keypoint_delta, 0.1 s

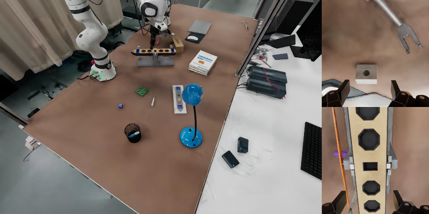R -85 682 1125, -25 97 -2, 5 0 -100, 78. L 73 781 1555, 58 73 36, -52 0 86, 71. Camera 849, -1 81 59, 100 1 0

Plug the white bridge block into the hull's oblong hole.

R500500500501500496500500505 L503499491511493497503493502
